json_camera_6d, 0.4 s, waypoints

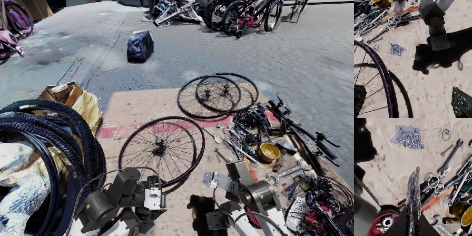R 240 303 657, 5 32 95, 32 -90 29, 6. L -51 304 568, 78 27 57, 0 90 -44, 93. Camera 894, -2 -69 -72
{"right": {"position": [0.240, 0.303, 0.657], "rotation": [-0.947, -0.286, 0.148, 0.318, -0.904, 0.287], "gripper": 0.006}, "left": {"position": [-0.051, 0.304, 0.568], "rotation": [0.631, -0.343, -0.696, 0.004, 0.899, -0.439], "gripper": 0.093}}

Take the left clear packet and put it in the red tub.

{"right": {"position": [0.327, 0.339, 0.661], "rotation": [-0.325, -0.659, 0.678, 0.839, -0.532, -0.115], "gripper": 0.000}, "left": {"position": [-0.051, 0.304, 0.568], "rotation": [0.632, -0.337, -0.698, 0.003, 0.902, -0.433], "gripper": 0.094}}
